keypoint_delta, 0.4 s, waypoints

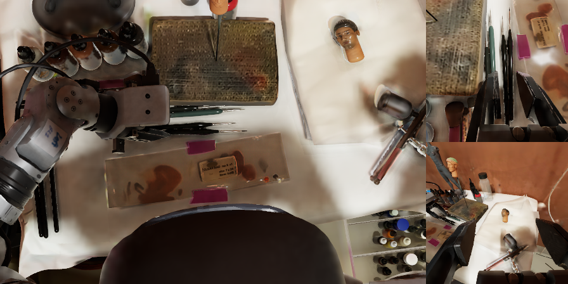R 281 521 109, -48 28 83, 87 8 48, 80. L -71 694 141, 65 76 2, 4 -1 -100, 23. Camera 719, 0 99 16, 100 0 0

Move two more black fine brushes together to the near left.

R500500500 L500516497499500495499501504
